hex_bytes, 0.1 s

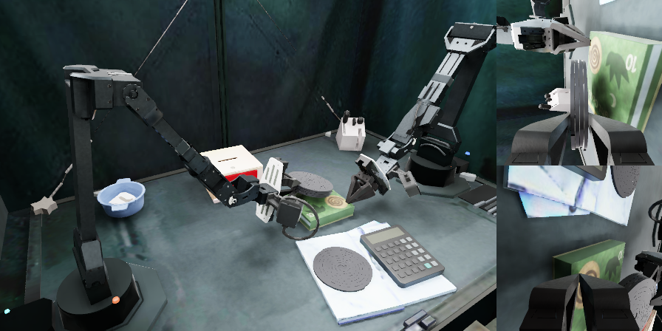R 257 470 675, -67 64 -38, -55 -77 -32, 0. L 116 427 671, 79 27 56, -22 96 -15, 17. Camera 509, 0 48 88, 100 1 0

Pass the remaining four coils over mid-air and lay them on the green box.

800800800800800800FFF80382A80F800800800FF0
